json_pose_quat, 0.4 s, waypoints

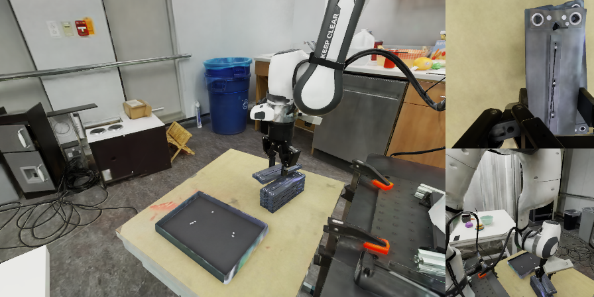R 416 -102 -9, -1 2 -100, -92 39 1, 53. Camera 180 489 398, 54 -70 -47, -81 -59 -4
{"arm": {"position": [0.416, -0.102, -0.009], "rotation": [0.001, -0.551, 0.834, 0.009], "gripper": 0.053}}

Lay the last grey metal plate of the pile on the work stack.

{"arm": {"position": [0.392, -0.101, -0.022], "rotation": [0.002, -0.610, 0.793, 0.000], "gripper": 0.013}}
